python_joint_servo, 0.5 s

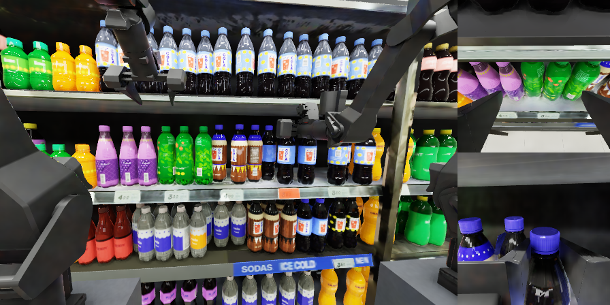R joints 2 94 36 61 -10 1, 456 -201 217, 97 22 5, 22 -98 0, 25. L joints -1 69 73 -44 -1 0, 352 250 287, 77 1 -64, 1 -100 0, 86. Camera -134 77 194, 99 -8 -11, -8 -100 1
right.servo_j([0.036, 1.639, 0.632, 1.062, -0.179, 0.009])
right.gripper.move(0.025)
left.servo_j([-0.010, 1.209, 1.278, -0.760, -0.014, -0.006])
left.gripper.move(0.086)

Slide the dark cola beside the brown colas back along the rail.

right.servo_j([-0.048, 1.682, 0.669, 1.065, -0.326, 0.010])
right.gripper.move(0.015)
